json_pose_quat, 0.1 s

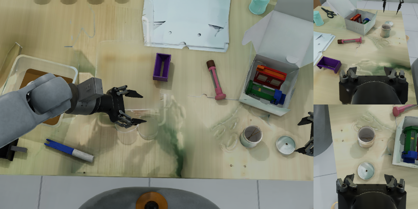R 395 -423 84, 4 25 -97, 98 -18 0, 78. L 450 32 146, 13 -70 -70, -98 -18 0, 72. Camera 91 -19 1251, 32 1 -95, 3 -100 0
{"right": {"position": [0.395, -0.423, 0.084], "rotation": [0.081, -0.762, -0.636, -0.097], "gripper": 0.078}, "left": {"position": [0.450, 0.032, 0.146], "rotation": [0.245, 0.709, -0.590, 0.298], "gripper": 0.072}}

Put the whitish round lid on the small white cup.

{"right": {"position": [0.390, -0.421, 0.074], "rotation": [0.082, -0.759, -0.639, -0.097], "gripper": 0.079}}
